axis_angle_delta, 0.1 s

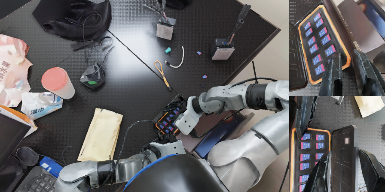R 195 -150 83, 34 60 -73, 81 22 55, 33. L 139 -129 14, 17 -78 -60, -87 18 -47, 12. Camera 85 13 722, 30 -19 -93, -54 -84 0

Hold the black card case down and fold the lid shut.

right position: -1.9 -0.3 -0.9; rotation: 0.70 -0.54 0.47 6.4; gripper: 2.2
left position: 0.4 0.5 -0.7; rotation: 0.90 -0.02 0.43 2.2; gripper: 1.2
